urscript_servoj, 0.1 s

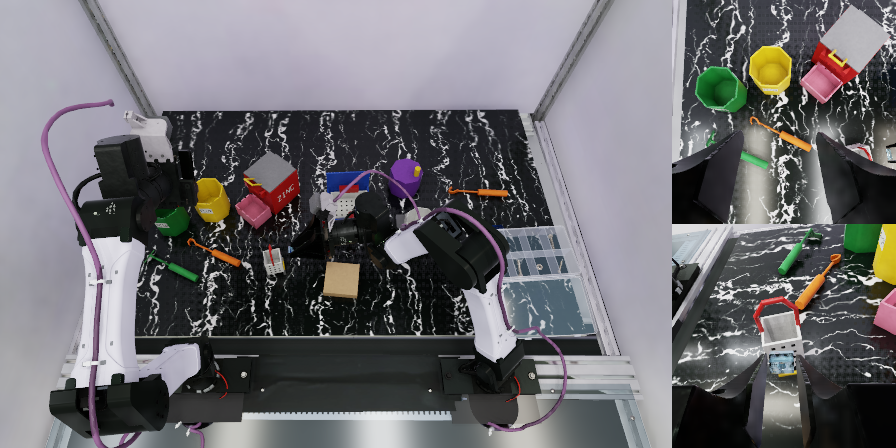R joints 41 122 55 61 -56 4, 265 115 90, -12 99 -6, 98 11 -14, 19. L joints 6 62 75 -49 4 3, 299 326 289, 81 0 -58, 0 -100 0, 61. Camera -176 11 952, 51 1 -86, 0 -100 -1
servoj([0.7078, 2.1306, 0.9674, 1.0596, -0.9816, 0.0696]) # right
rq_move(198) # right
servoj([0.0992, 1.0826, 1.3052, -0.8521, 0.0764, 0.0538]) # left
rq_move(73) # left

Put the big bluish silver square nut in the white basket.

servoj([0.7297, 2.1888, 1.0403, 1.1625, -1.0286, 0.0321]) # right
rq_move(255) # right
rq_move(71) # left
